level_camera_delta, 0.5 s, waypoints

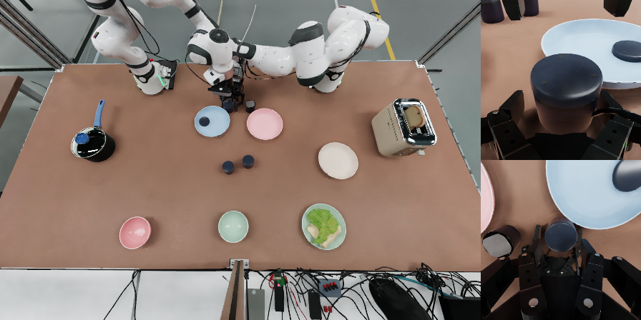R -82 831 645, 1 100 0, -99 1 15, 57. L -77 925 645, -23 38 -90, -97 0 25, 81. Camera 940, -1 94 33, 100 1 0

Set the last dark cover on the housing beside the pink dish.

R444503471502427501516 L514435559499500501499
